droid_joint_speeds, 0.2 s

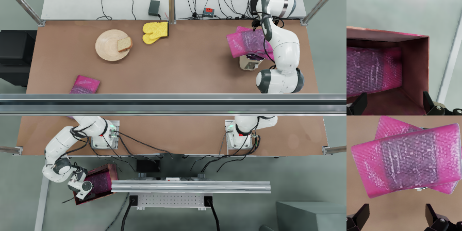R joints -1 6 -5 -89 0 90 -2, 569 -583 1173, -6 0 -100, -5 -100 1, 89. L joints 135 94 17 -77 -122 150 52, -473 792 364, -15 41 -90, -29 85 44, 88. Camera -307 -9 2358, 25 0 -97, 0 -100 0

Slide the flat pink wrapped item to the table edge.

[0.00, 0.00, 0.00, 0.00, 0.00, 0.00, 0.00, 0.00, -0.02, -0.19, 0.00, -0.22, 0.00, -0.02, 0.05, 0.00]
